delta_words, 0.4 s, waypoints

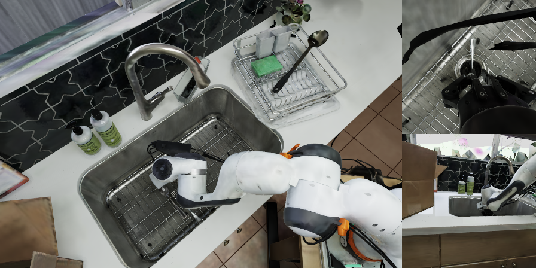R -83 1085 390, 9 93 36, 98 -3 -17, 26. Camera 1151, 1 89 46, 100 -1 0

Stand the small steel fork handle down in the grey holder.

R left 9 up 4 near 2 tipaway 2 ccw 1 tipleft 1 open 1
